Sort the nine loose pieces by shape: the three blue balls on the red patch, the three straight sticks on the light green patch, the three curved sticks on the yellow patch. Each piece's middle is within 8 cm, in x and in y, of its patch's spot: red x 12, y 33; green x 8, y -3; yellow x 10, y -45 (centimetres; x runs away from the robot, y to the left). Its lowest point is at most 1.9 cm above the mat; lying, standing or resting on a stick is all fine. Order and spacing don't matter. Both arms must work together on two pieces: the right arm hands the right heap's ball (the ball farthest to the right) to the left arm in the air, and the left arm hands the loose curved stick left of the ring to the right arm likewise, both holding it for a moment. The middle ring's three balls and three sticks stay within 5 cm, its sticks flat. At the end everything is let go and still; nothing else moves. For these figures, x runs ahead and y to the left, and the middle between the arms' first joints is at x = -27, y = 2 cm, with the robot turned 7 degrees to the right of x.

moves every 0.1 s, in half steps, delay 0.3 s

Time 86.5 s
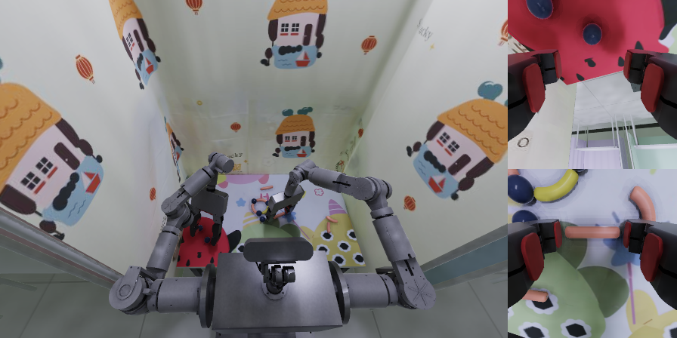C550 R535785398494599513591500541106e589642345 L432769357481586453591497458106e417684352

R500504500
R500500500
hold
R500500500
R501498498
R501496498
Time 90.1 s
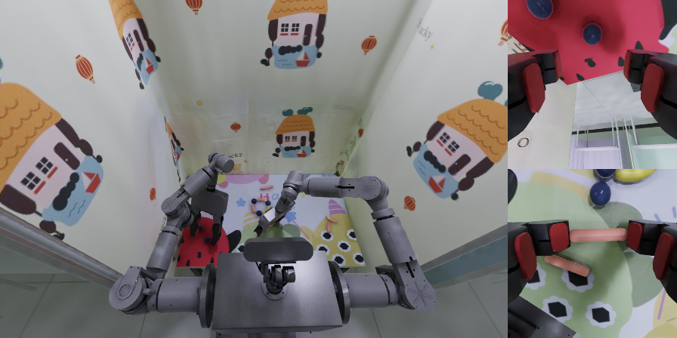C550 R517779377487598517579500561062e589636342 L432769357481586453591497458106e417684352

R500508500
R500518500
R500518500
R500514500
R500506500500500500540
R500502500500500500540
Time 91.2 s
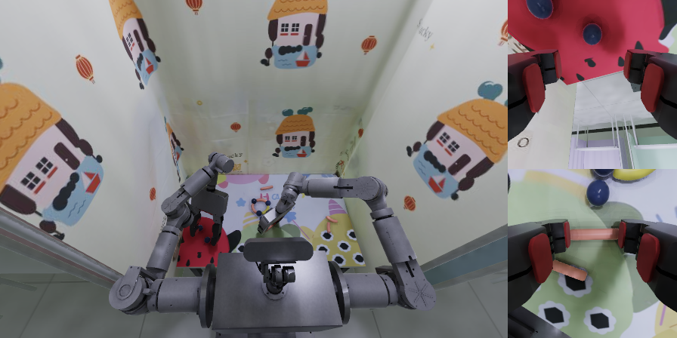C550 R517782378487598517580500560097e589638342 L432769357481586453591497458106e417684352

R502454501
R499448502
R498448499
R500470500
R500490500
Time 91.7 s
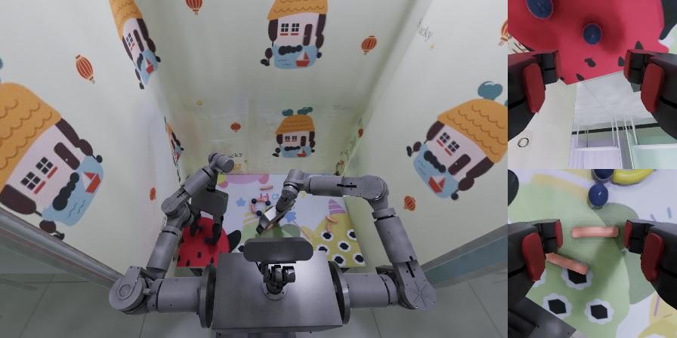C550 R518776377488598517579500561106e590636342 L432769357481586453591497458106e417684352

hold
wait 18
R499502506502504501500e500500500
R494502522507512503500e496498498
R486502538513518506500e492496494
R480500542515520510500e488496492
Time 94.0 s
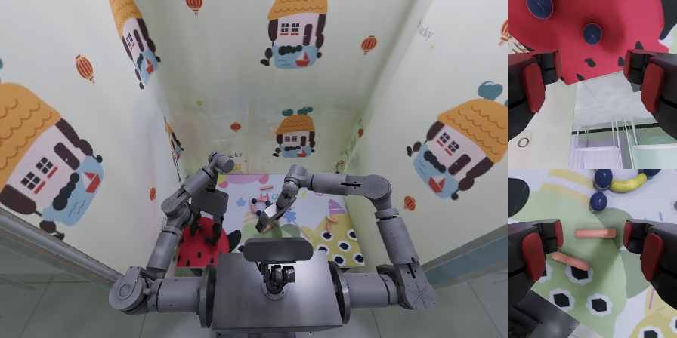C550 R517770377487598517580500560106e592633340 L432769357481586453591497458106e417684352

R477498535515520511500e490496493
R483498523510512507500e491498496
R492498512504504502500e494500499
hold
hold
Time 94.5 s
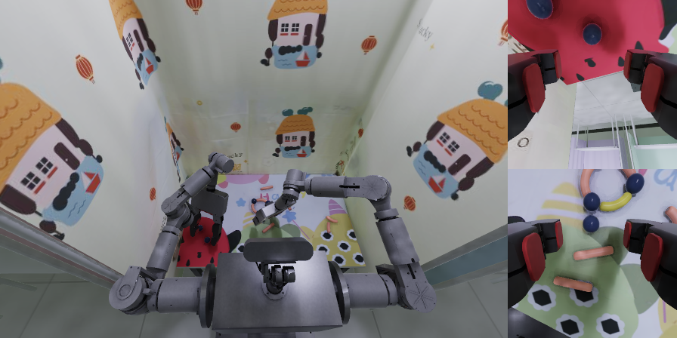C550 R514770386484594529589500546106e590632339 L432769357481586453591497458106e417684352

hold
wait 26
R496512503504500502469
R496524505505500503467
R495526506505500503513
R495526506505500503500
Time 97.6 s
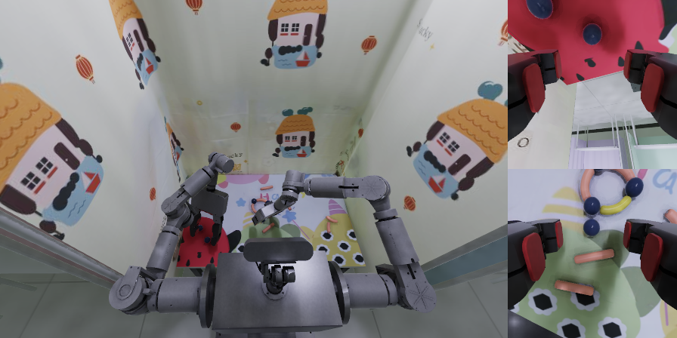C550 R513771387484594531589500546081e589633339 L432769357481586453591497458106e417684352

R493528506505500503500
R495526506505500503500
R494524508
R496526509502500501509e499522517
R495524506e502524519
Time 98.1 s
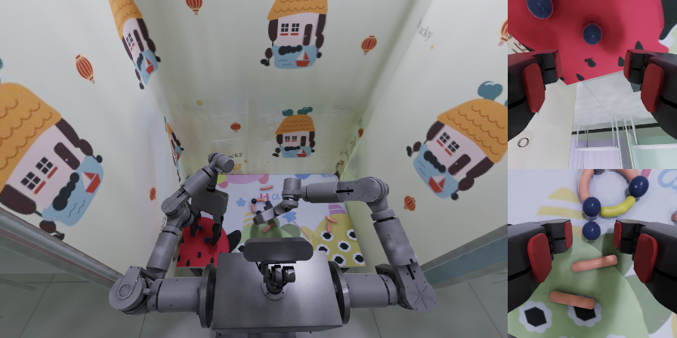C550 R512777389482592535589500545070e586634339 L432769357481586453591497458106e417684352

R497520507500498500506
R497516507
R498510504500500500460
R499502502500500500460
R500500500500500500469
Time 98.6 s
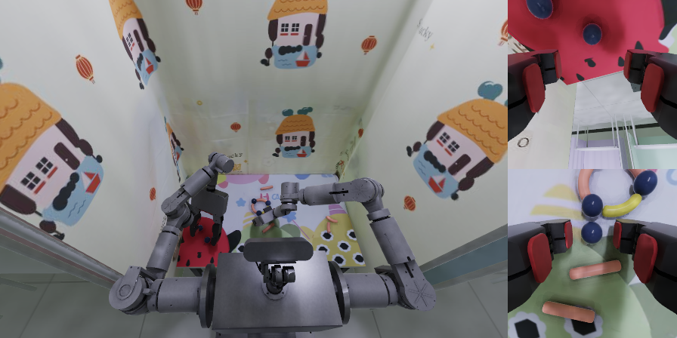C550 R511783391481591536589500546071e584638341 L432769357481586453591497458106e417684352

R500500500500500500491
hold
hold
hold
hold
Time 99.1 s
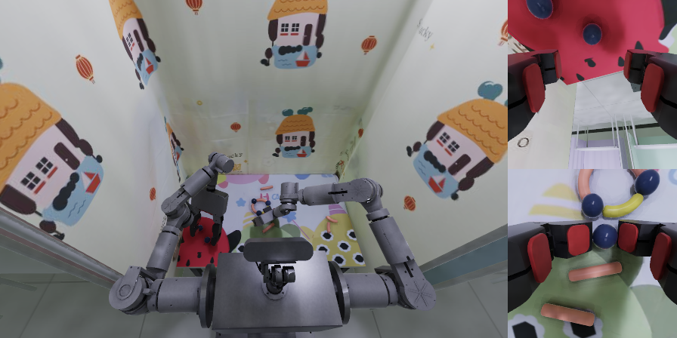C550 R510784391481591536589500546004e584639341 L432769357481586453591497458106e417684352

R500492500
R500484500
R501466498
R502452501e528486502
R499446502e528486502
R501446503
R500470500
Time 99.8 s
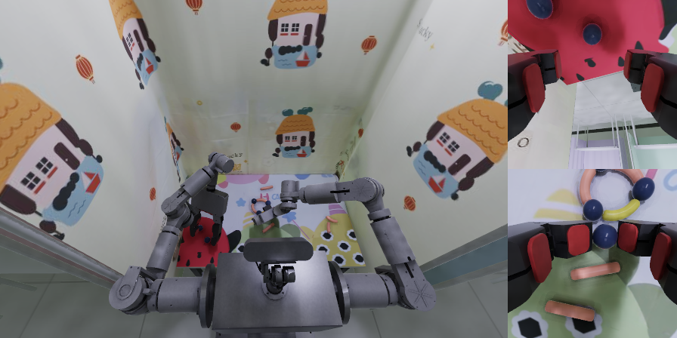C550 R510779391481591537589500546004e585637341 L432769357481586453591497458106e417684352

R500490500
hold
hold
hold
L507500503501498498500e497500501
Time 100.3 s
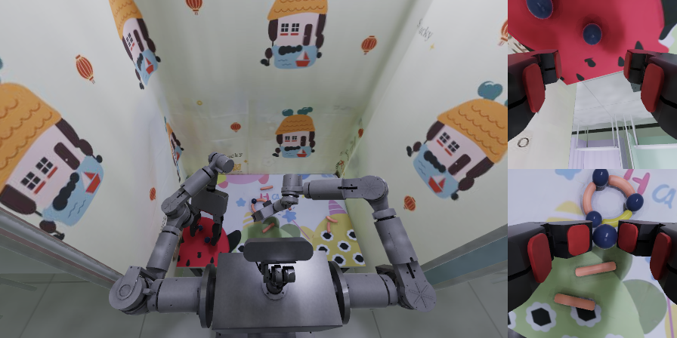C550 R510770391481591537589500546004e589634340 L432769357481586453591497458106e417683352

L528502520505496489500e496498500
L554500541511492481500e490498502
L575496560516488472500e488496501
L592488577519484465500e486496502
L604476589519482460500e486496502
L608464598518478458500e488494501
L607454602519478456500e486496502
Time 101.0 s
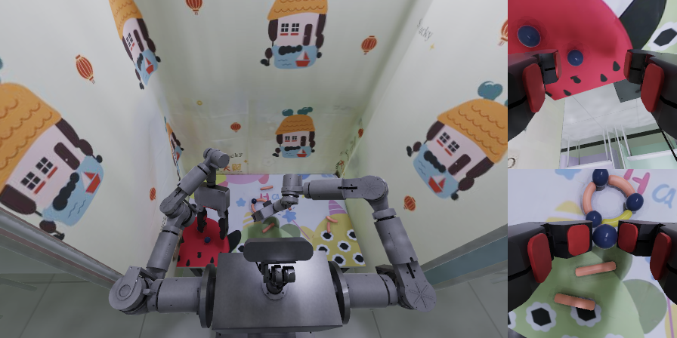C550 R510770391481591537589500546004e589634340 L445769366499592460592485463106e415683353

L599446600516478457500e483500503
L588442595513478459500e488500503
L575442589511478463500e489502504
L563446577509480467500e488504503
L549454561506484474500e493502501
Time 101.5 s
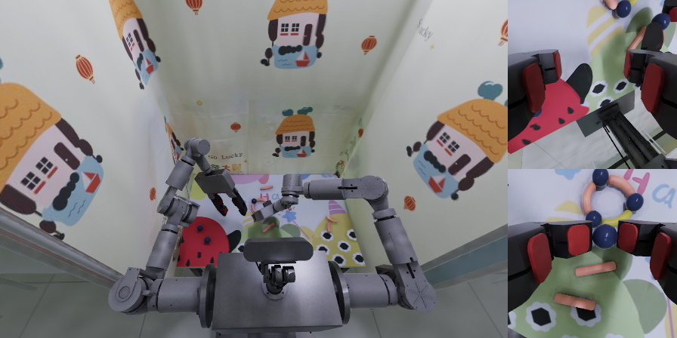C550 R510770391481591537589500546005e589634340 L472758391541589478586455477106e411682353

L534464545504490482500e499496502
L518480526502494490500e502496501
L508490511e500500500
hold
hold
